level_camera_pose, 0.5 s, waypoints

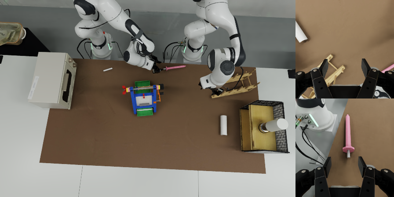R 95 1393 647, 69 71 14, 17 3 -98, 60. L 372 1197 385, -1 100 -3, -85 1 53, 72. Camera 1449, 0 96 27, 100 0 0
R524848412569571514517503402060 L593799346499600497415501553072

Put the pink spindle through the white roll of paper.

R525850410570571512517500401060 L604803329500600500406500535072
